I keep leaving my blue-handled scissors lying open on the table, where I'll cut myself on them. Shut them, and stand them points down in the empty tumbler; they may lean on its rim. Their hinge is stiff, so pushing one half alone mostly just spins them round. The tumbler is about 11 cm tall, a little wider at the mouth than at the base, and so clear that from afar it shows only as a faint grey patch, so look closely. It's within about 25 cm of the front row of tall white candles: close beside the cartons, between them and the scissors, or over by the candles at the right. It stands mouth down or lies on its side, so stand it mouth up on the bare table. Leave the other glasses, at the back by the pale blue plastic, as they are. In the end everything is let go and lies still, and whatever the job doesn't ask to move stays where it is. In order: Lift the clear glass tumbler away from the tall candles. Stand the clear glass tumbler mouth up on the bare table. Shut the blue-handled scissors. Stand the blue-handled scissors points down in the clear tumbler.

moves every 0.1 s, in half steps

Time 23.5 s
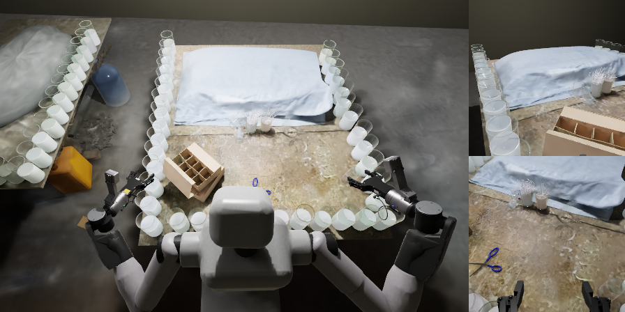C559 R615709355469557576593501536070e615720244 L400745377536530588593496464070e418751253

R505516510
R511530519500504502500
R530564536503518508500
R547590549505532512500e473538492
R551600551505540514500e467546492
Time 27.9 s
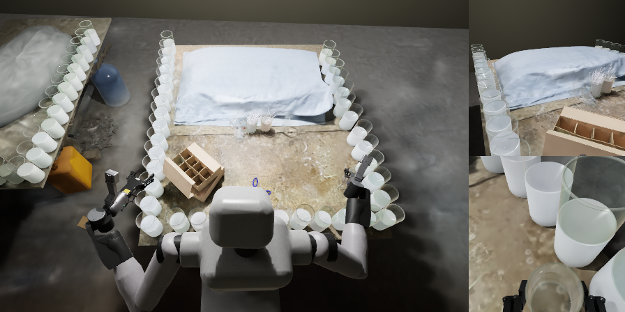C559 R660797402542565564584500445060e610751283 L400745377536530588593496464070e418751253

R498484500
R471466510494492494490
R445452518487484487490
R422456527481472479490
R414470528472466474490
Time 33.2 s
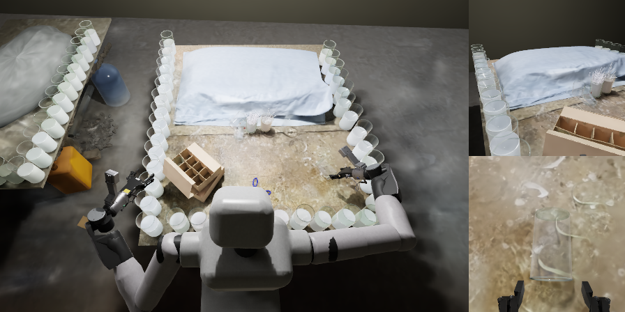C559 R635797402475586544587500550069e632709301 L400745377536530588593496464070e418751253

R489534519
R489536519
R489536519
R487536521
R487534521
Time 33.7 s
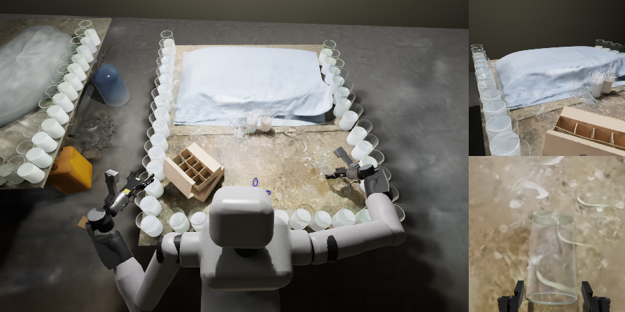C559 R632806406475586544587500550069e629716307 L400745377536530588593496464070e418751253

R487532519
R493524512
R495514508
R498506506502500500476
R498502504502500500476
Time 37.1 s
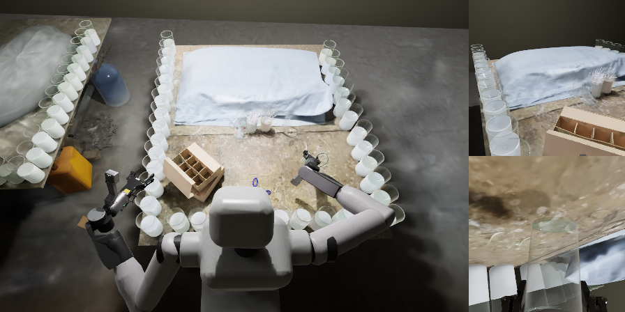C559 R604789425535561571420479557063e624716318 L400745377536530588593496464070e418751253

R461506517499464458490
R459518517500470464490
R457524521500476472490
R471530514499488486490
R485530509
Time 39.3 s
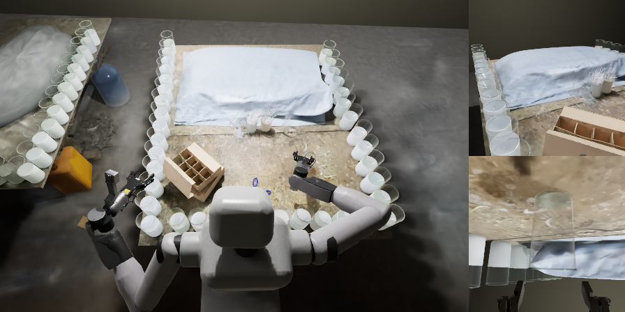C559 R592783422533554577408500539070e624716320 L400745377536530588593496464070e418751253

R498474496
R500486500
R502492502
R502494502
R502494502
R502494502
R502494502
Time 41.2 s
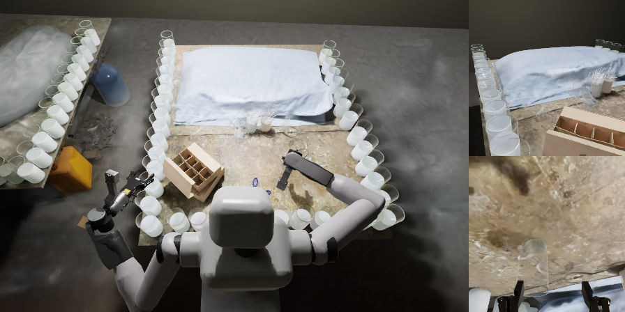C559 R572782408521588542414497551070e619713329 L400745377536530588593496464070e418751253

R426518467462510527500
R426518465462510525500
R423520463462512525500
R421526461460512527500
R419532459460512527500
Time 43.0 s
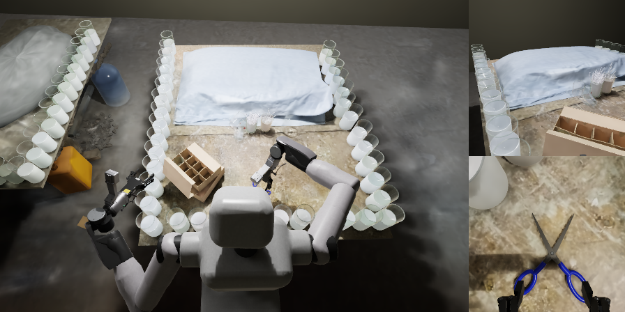C559 R533800385476594476428499570070e601714346 L400745377536530588593496464070e418751253

R492534493
R487552487e481500511
R487560481e479500513
R491554485
R491540489
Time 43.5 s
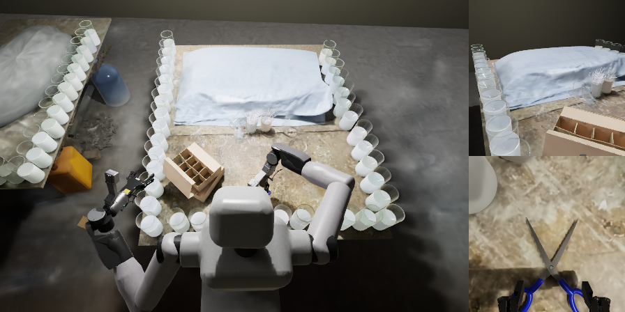C559 R530810383475594476428499570070e598715348 L400745377536530588593496464070e418751253

R493532488
R498520494
R500512496
R500506498e492488507
R500504498e494488506
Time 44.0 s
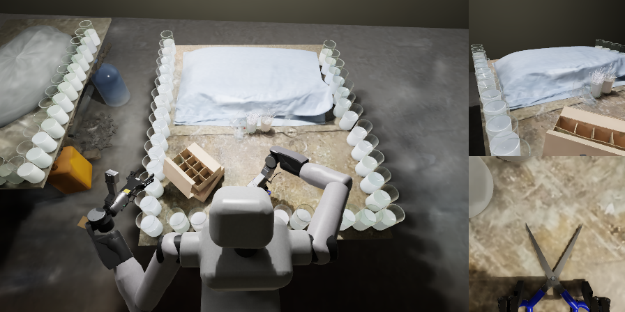C559 R529815381475594475428500570070e596717348 L400745377536530588593496464070e418751253

hold
hold
hold
hold
hold
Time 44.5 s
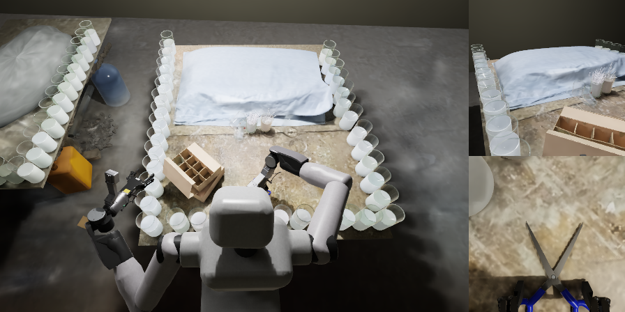C559 R529815382476594476428500569070e596716349 L400745377536530588593496464070e418751253

R500500500500500500485
R500498500500500500485
R500500500500500498474
R502502500500500498482
R502502498500500500474
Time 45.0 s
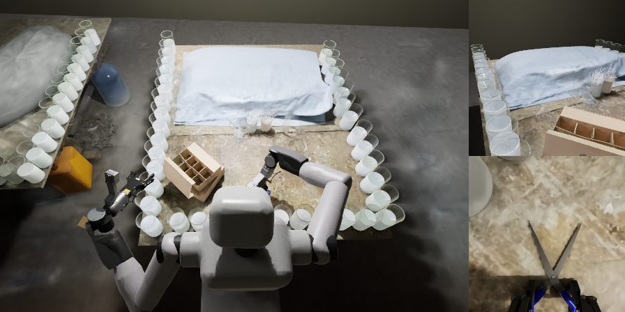C559 R529815382476594476428500569040e596715349 L400745377536530588593496464070e418751253

R502504498500500500482e495484508
R502504498500500500464e493482508
R504504500500498498472
R502502500500498498484
R500502500500500498485
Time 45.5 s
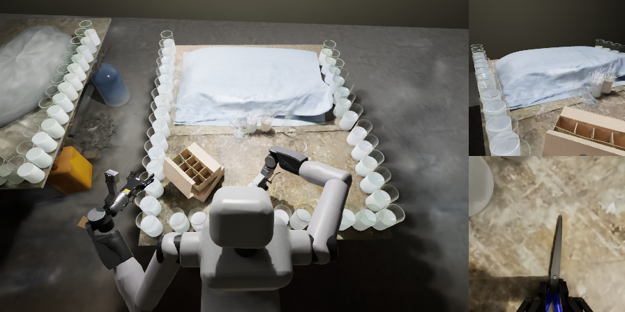C559 R529815381476594475428500569016e595713350 L400745377536530588593496464070e418751253

R500502500500500500485
R500502500500500500485
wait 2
R500496500500500500514
R500492500500500500506
R502490504500500500521
R507490508500502500516
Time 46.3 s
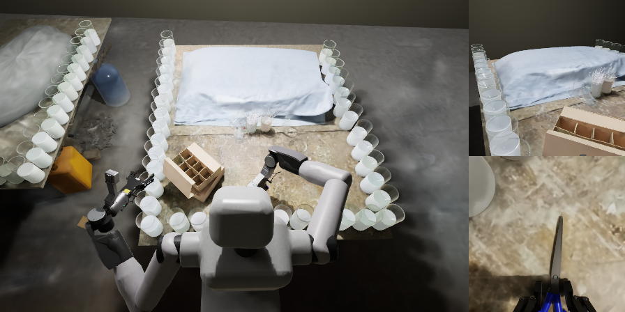C559 R529815381477594475428500569026e595713350 L400745377536530588593496464070e418751253

R513492513500504500533
R517494519500504500525
R522496527500504502526e498488504
R524498531502504502514e498488504
R528500532502504498508
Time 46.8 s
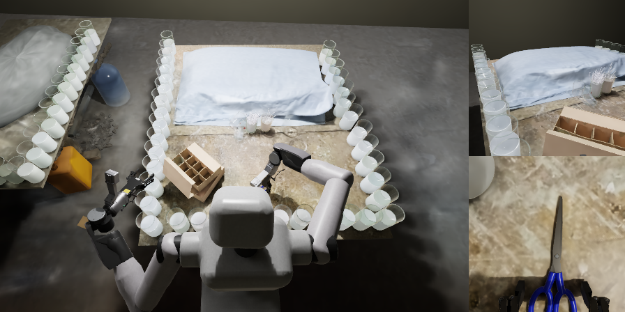C559 R534815385476594476430500571068e595711350 L400745377536530588593496464070e418751253

R524500529500504500500
R515502521
R509502513
R500500506500502500474
R500500502502502500474
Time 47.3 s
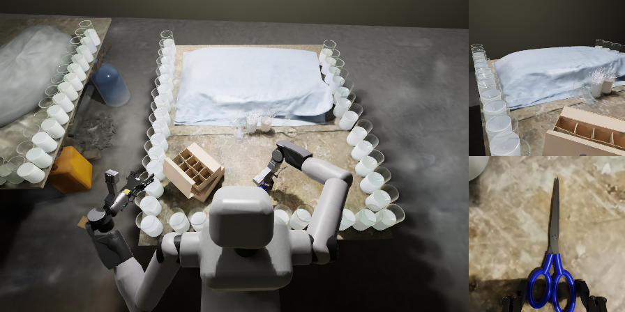C559 R537815390475594477431500573061e594712350 L400745377536530588593496464070e418751253

R500502500500500500482
R502502498500500500486e496492504
R502502498500500500486e496492504
R502502498500498498486
hold
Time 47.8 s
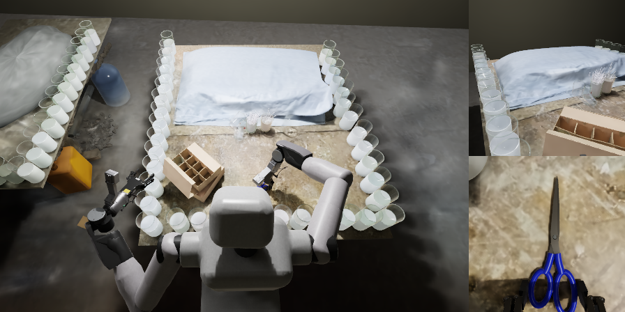C559 R537815390475594477431500573059e594710351 L400745377536530588593496464070e418751253

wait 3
R502494498
R502486498
R515454509504498496490
R524424523510496493490
R543398539523490480490
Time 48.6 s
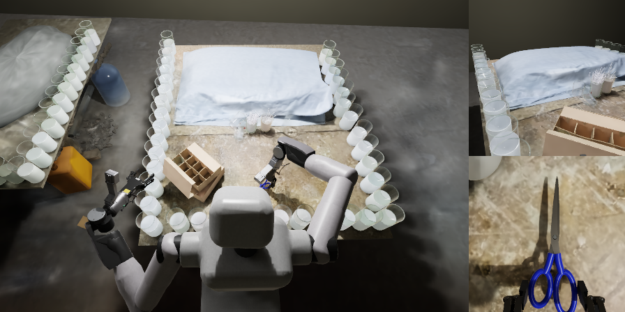C559 R542806392482596480429501571059e597704350 L400745377536530588593496464070e418751253

R553388549532486470490
R558386554538482467490
R560394554540482465490
R563400552540484465490
R563402552540484467490
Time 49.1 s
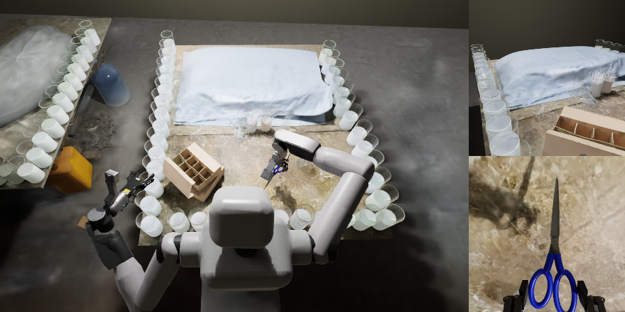C559 R558781405514598512420503560059e603686346 L400745377536530588593496464070e418751253

R568406556542486469490e516430471
R570408556544486471490e518434467
R578406559546486471490
R580410561544486473490
R584418563543484479490
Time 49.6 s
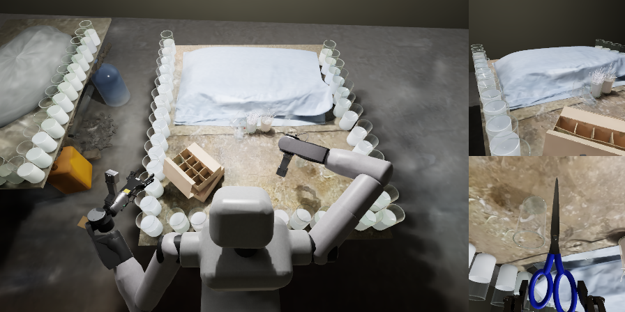C559 R577759421533579552413503550059e610675337 L400745377536530588593496464070e418751253

R588424562543484481490
R596444560539486485490e562534442
R594462562533486490490e563554444
R573496539518492499490
R550512525508498501490
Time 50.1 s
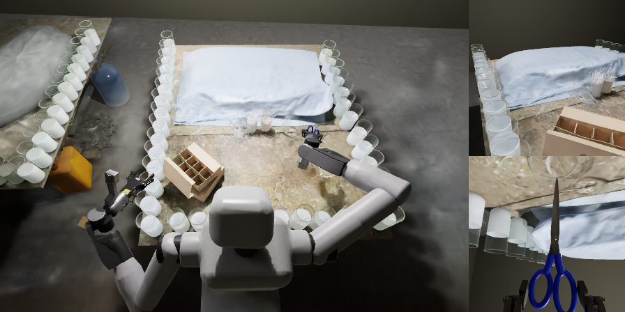C559 R596749434532558575408500539059e621681326 L400745377536530588593496464070e418751253

R521508513
R510504503e506514498
Re504512498
hold
R502494500
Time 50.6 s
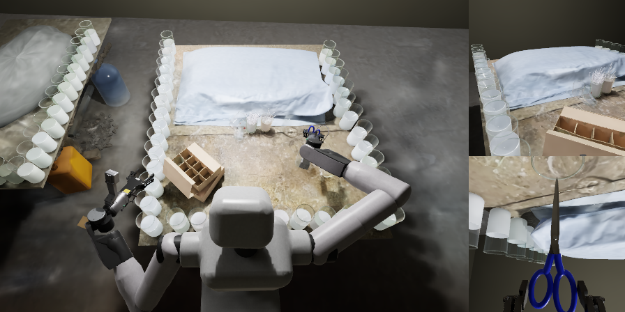C559 R599751436532557576408500539059e622683326 L400745377536530588593496464070e418751253

R502494502
R500496502
hold
hold
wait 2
R500512498
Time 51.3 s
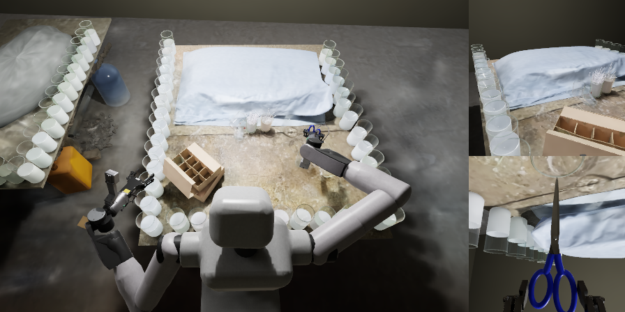C559 R599751436532557576408500539059e622684326 L400745377536530588593496464070e418751253

R500522496
R497552492
R495576488
R495594484e497548516
R495594484e497554514
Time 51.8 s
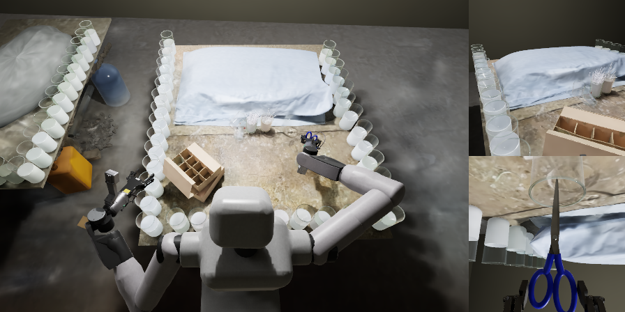C559 R598765435532556577408500539059e621689328 L400745377536530588593496464070e418751253

R497592482
R497582484
R493558490
R495544492
R496526496
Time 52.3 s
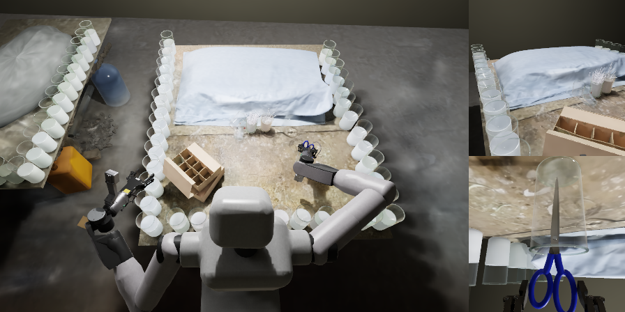C559 R598779432532557576408499539059e619696331 L400745377536530588593496464070e418751253

R498516496e500516500
R498506498e502512498
R500504498
hold
hold
hold
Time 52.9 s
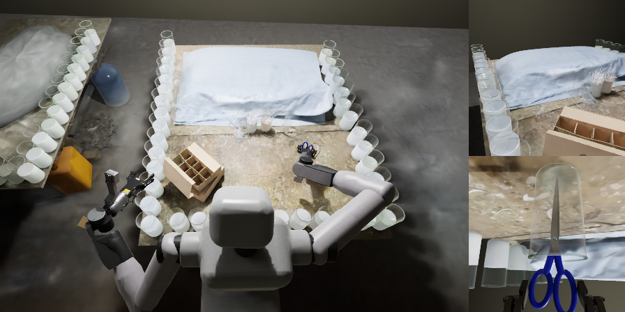C559 R597781432532557576408500539059e619697331 L400745377536530588593496464070e418751253

R500500500498502500514
R500500500498502500512
R496496498500500500510
R496492494
R488478477
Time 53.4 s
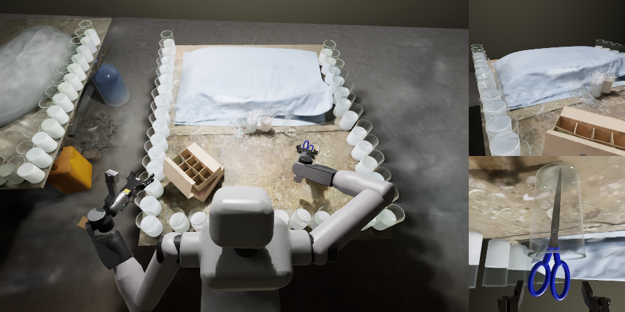C559 R597780431532557575408500539070e619697331 L400745377536530588593496464070e418751253

R486464463
R476446443
R472432432
R474444446
R482462465e516500469
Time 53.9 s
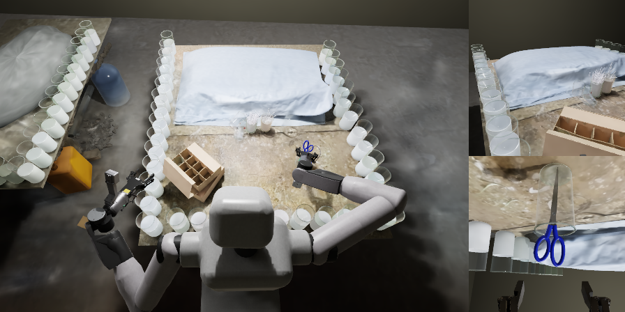C559 R592767418533557575408500540070e625693322 L400745377536530588593496464070e418751253

R493482484e509504483
R497496492
R500502496
R500502496
hold
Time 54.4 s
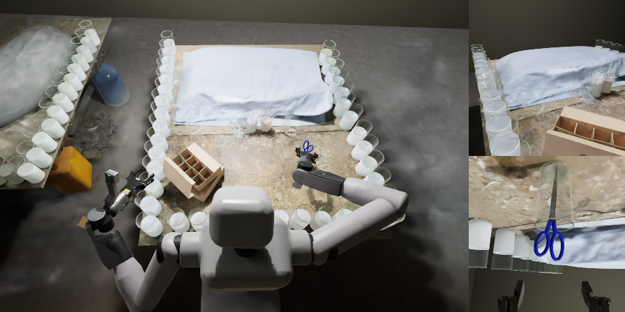C559 R591765417532557575408500540070e626694321 L400745377536530588593496464070e418751253

hold
hold
hold
hold
hold
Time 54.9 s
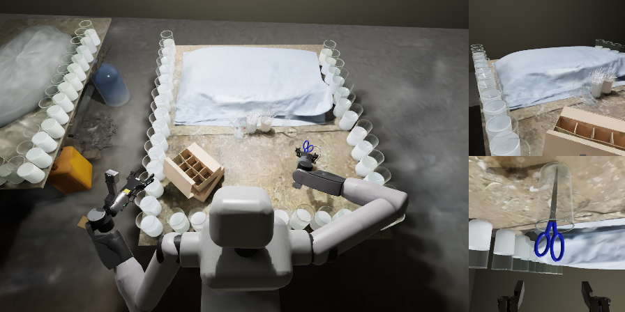C559 R591765417532557575408500540070e626694321 L400745377536530588593496464070e418751253

hold
hold
hold
hold
hold
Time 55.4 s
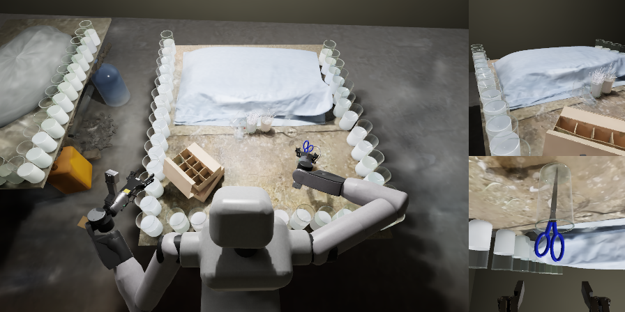C559 R591765417532557575408500540070e626694321 L400745377536530588593496464070e418751253

done
